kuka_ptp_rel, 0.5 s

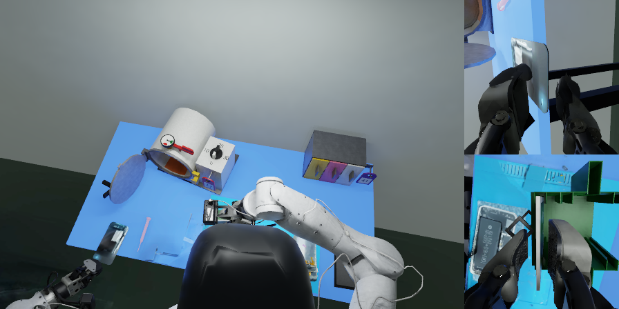R joints -21 -61 22 -102 -18 -25 75, 369 31 170, -2 50 -86, 100 3 0, 17. L joints 123 -23 -77 -68 108 39 53, 233 467 14, 69 -61 -38, -41 11 -91, 20. Camera 64 4 1167, 48 2 -87, 5 -100 1

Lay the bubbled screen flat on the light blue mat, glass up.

R: PTP_REL {A1 1.03, A2 0.27, A3 -1.02, A4 0.08, A5 0.46, A6 0.17, A7 -0.59}
R: GRIP(8.4)
L: GRIP(19.9)
